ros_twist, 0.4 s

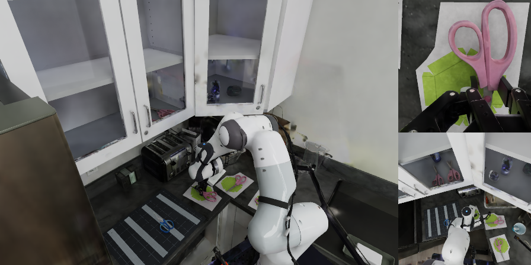R 565 -74 44, -2 1 -100, -37 93 2, 32. Camera -211 460 1067, 71 -46 -54, -55 -84 0

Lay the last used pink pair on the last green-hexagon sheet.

twist: {linear: {x: 0.001, y: 0.001, z: -0.023}, angular: {x: 0.00, y: 0.00, z: 0.00}}
gripper: {position: 0.000}
